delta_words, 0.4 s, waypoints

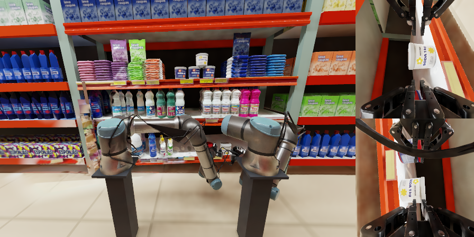R 471 572 1032, -4 16 99, 7 -98 17, 16. L 342 568 1087, 47 18 86, -8 98 -16, 15. Camera 277, -1 25 97, 100 2 0

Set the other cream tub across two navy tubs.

R right 7 down 10 away 1 tipnear 1 tipleft 1 close 1 L right 6 down 11 away 3 tipaway 0 open 1
